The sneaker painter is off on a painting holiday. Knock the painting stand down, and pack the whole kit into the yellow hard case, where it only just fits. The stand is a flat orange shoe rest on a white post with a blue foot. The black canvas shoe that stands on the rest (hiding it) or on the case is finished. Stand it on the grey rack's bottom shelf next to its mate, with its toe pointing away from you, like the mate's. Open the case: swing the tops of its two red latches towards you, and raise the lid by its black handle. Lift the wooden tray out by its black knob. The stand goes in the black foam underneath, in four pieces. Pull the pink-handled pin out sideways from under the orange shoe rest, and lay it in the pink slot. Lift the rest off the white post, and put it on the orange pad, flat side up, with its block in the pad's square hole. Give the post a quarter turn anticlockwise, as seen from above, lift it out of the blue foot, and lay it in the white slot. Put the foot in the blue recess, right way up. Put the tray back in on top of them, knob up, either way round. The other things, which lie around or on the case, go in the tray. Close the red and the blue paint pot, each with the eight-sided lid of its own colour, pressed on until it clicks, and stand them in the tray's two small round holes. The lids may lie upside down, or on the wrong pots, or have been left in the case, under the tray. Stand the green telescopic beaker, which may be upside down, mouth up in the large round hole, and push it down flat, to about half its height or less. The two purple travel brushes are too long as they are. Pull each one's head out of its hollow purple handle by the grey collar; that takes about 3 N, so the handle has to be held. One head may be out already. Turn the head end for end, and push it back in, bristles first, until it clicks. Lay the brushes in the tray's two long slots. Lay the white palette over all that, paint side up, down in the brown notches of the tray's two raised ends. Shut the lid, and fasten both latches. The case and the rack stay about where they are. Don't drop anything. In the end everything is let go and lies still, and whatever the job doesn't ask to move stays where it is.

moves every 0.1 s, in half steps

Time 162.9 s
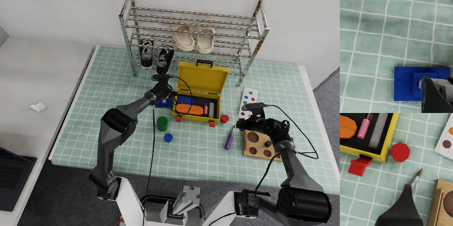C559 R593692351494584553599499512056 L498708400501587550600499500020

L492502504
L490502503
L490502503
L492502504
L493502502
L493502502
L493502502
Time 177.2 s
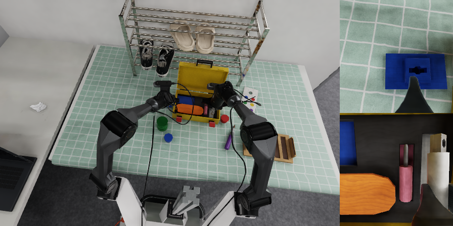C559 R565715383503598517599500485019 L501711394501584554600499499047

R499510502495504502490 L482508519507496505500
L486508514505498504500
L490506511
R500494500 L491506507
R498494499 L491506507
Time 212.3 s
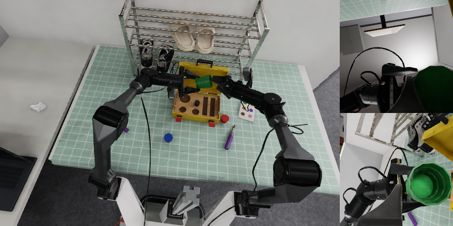C559 R553654379429528564547587514075 L538664383598521504501480598055

L512498502492498493490
L510498501494500494490
L510498501496500494490
L510500501496500494490
L508498501
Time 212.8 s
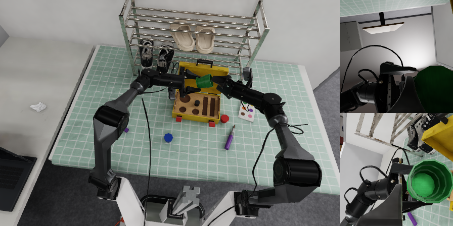C559 R553654379429528564547587514075 L539664384598519504500482598055

L504498499
hold
hold
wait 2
R490504509
R484508515
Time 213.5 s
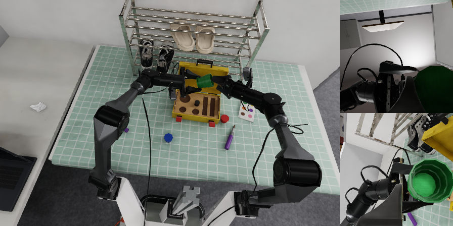C559 R553654379429528564547587514075 L539664384598518504499483599055

R479510518
R479514522
R486514521
R488512521502504501500
R486512521
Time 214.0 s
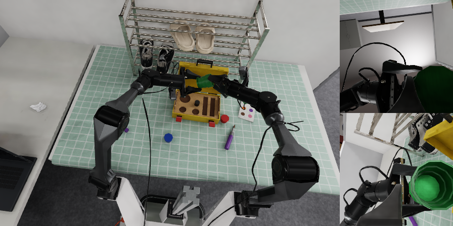C559 R550655381428528564547587515075 L539664384598518504499483599055

R486512521
R487514519
R492512516
R495508513
R498506512
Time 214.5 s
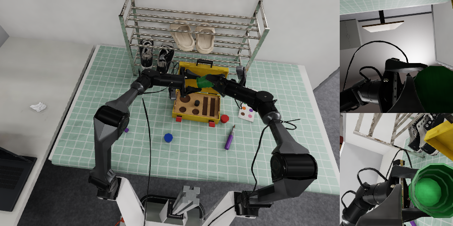C559 R548656382429528564547587515075 L539664384598518504499483599055

R499506510
R497508509500504500460
R497508508498504499460
R498508506498502499460
R499506504498502499460
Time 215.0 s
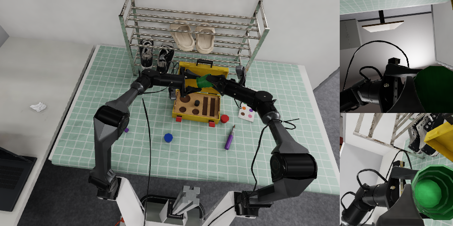C559 R548656383429527565548587515055 L539664384598518504499483599055

R497504503500500500460
R499504502499500502460
hold
hold
hold
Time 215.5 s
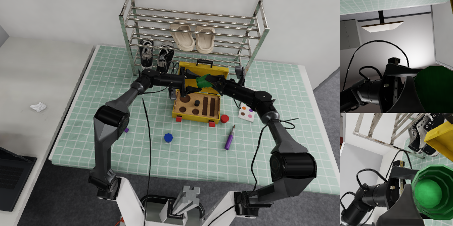C559 R548656383429527565547587515055 L539664384598518504499483599055

hold
L501498498500500500515
L501500498500500500515
L501498498500500500513
hold
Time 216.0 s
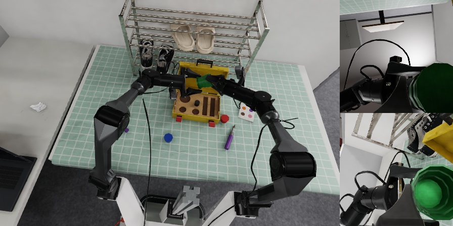C559 R548657384430528565547587514055 L539664384598518504499483599069

R498498495
R497498497
R497496497
R499496497
R499496497
R499496497 L470496500
R499496497 L445490499
R501496498 L429498491512506508500
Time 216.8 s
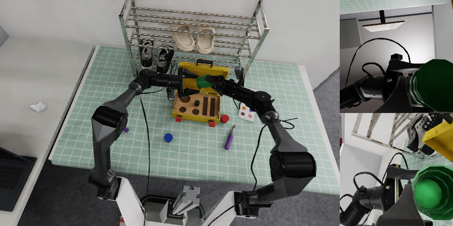C559 R548657384429528565547587514055 L535663383598518504499484599069

L427506484522512514500
L446524474532518522500
L465536468535522525500
R507500492498500493490 L477544468537522528491
R515504486498500489490 L482544468539522529491
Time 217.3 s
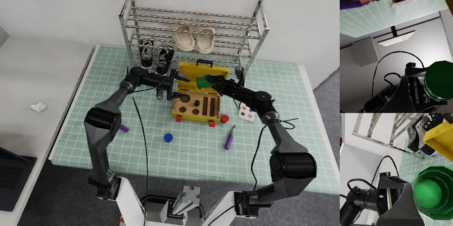C559 R548657383429528565548586515055 L525667379595531497514465592063

R503524499494500476490 L481544470539522529495
R488544517493500466490 L484544469539522529500
R477556530492500457490 L484544467539522529500
R473562539492502452490 L484544467539522529500
R474564542492502452490 L482544472540520529500
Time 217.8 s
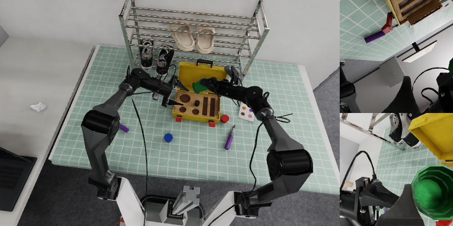C559 R544665384437548561567573513055 L522674371587549492536448577061

R476564544493504453490 L483544477540520529500
R476562544493504453490 L482544479542520530500
R474562542493504453490 L481544481542520530500
R474560544493502453490 L481542481543520528500
R476558544496502452490 L481542482541520528500
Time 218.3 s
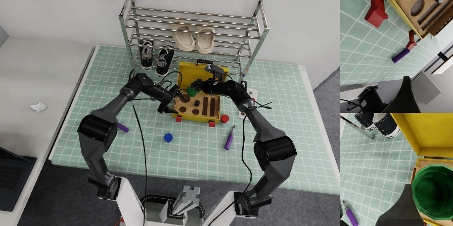C559 R537678391455570556587548510055 L519681365575566494557440556061

R476558542495502454490 L481542482541520528500
R476558538493502453490 L481542482543518528500
R476558538493502453490 L481542482543520528500
R476558538494502451490 L480540484543520528500
R476556538494500451490 L479538486543520528500
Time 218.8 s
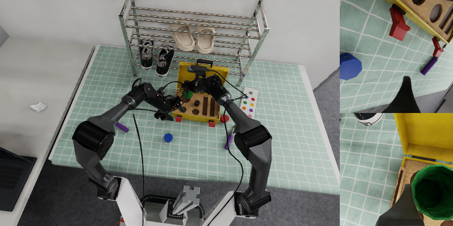C559 R531689398480583551598518510055 L515689358562579501575441530061

R476556536495500454490 L481536487543520528500
R484558526494502464490 L481536487544520526500
R493560519494502475490 L481536487544520526500
R500540513497504486490 L481534487544520526500
R504520512500502494490 L483532489546522527500
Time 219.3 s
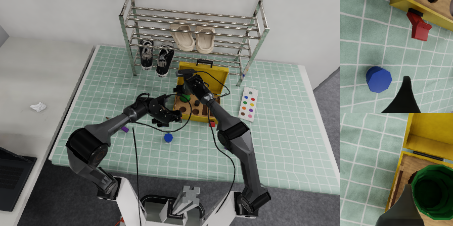C559 R528700400496589546599499511055 L512697352547587513588452503061

R503502510 L484532490544520526500
R503496510 L484530490544520524500
R503496510 L485528488544520524500
R501496509 L488528487544522524500
R501496509 L490526488543522522500
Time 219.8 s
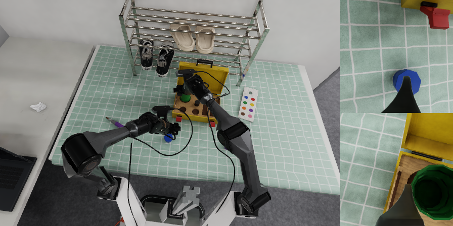C559 R528700401497588547599498511055 L507704346533590530594473479061

R500498506 L493524489541522521500
R501500504 L499512496531516513500
R499502504 L501508496526514509500
R497502503 L504508495523514506500
L505508493521514507500
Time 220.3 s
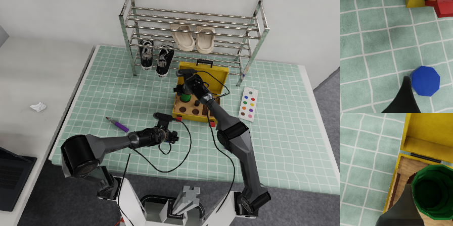C559 R528700401497588547599497511055 L504709343525586543593490466061

L506508494519512507500
L508504496516510504500
L504506495513510505500
L502508494514510507500
L501510492514510509500
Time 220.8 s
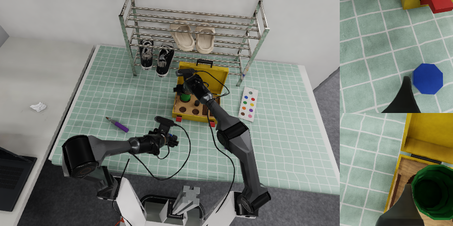C559 R528700402497588547599498511055 L505710342525583550591497460061

L501508496513508507500
L501506498507506505500
L502506501503504503500
L502506501
L502506501
L502506501
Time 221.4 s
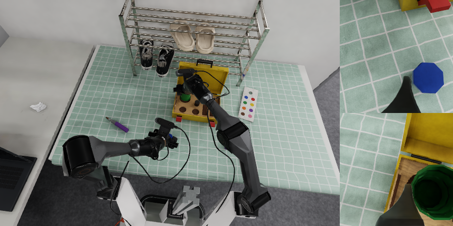C559 R528700402497588547599498511055 L504710341525582552591500458061

L502506501
L503504499
hold
hold
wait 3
R500508500 L504520506
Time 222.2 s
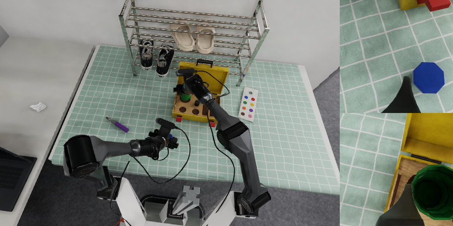C559 R528700402497588548599498511055 L504711341524582552590501457061

R500514500499502497490 L508542513
R500520500 L507548515
R503526499 L510544514
R503528497497500497490 L507526511
R503528497 L502512507
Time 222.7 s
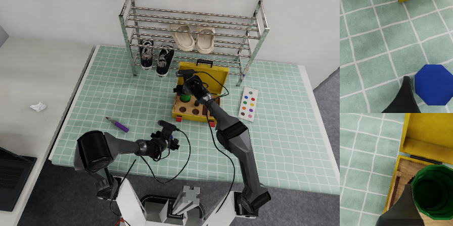C559 R529703402498588548599497510055 L506719343525582552590501456061

R501524496 L499502504
R501518496
R504514501 L497500503501500498460
R504512506 L497500503501500498460
R503512510501500498490 L499500502501500498460
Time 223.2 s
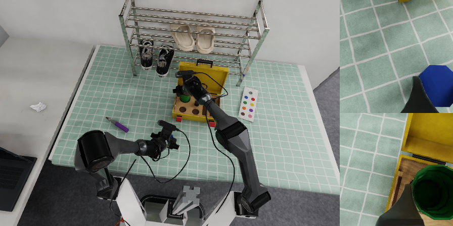C559 R528704403498588548599497510055 L506719343525581552590501455042

R502508511 L499500502500500500460
R503504510 L500500500500500500460
R504506508 L500500500500500500460
R504506508
R504506508
R503506503504500501490
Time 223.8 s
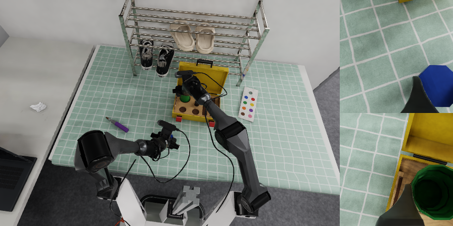C559 R528705403499588547599496510055 L506719343525581552590501455042

R503506499506500502490
R503506499508500503490
R503504499509500503490
R503504499509500503490
R501504498508500503490
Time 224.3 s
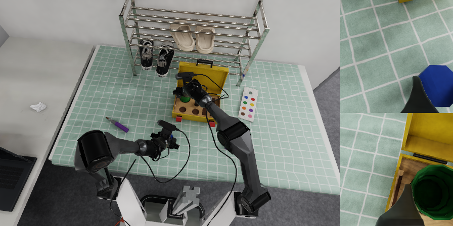C559 R528706402497586551599498510055 L506719343525581552590501455042

R503504499508500503490
R503502497508500503490
R503502497508500503490
R501502496508500503490
R503502497508500503490
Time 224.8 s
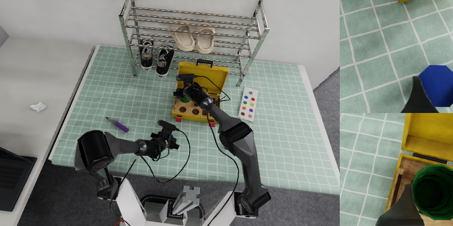C559 R528706402496583555600499510055 L506719343525581552590501455042

R503504497508500503490
R503502499
R504500499
R504498499
R504498501
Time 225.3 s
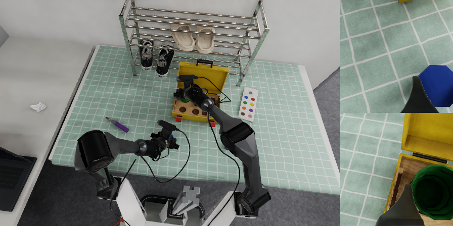C559 R528706401495582557600499510055 L506719343525581552590501455042

R504498501
R504498499
hold
hold
hold
hold
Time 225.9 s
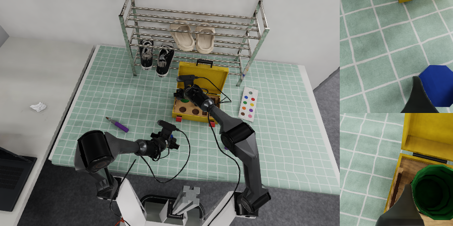C559 R528706401494581558599500510055 L506719343525581552590501455042

R502510501
R500522500502500501490
R500530500504502501490
R499534502
R499532502503500499490
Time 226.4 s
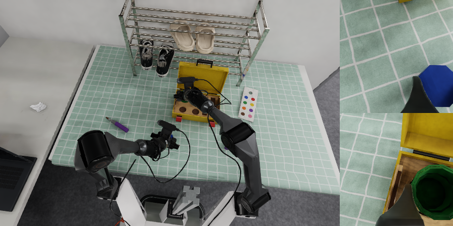C559 R528709401494580559600500509055 L506719343525581552590501455042

R501526503
R499526502503498499490
R499528502
R499530502
R499530502503500499490
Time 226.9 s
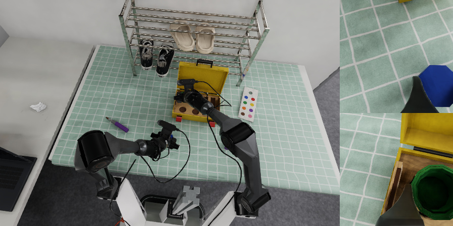C559 R529712401494579561600501509055 L506719343525581552590501455042

R499526502
R499522502
R501518503
R499516502
R499514502
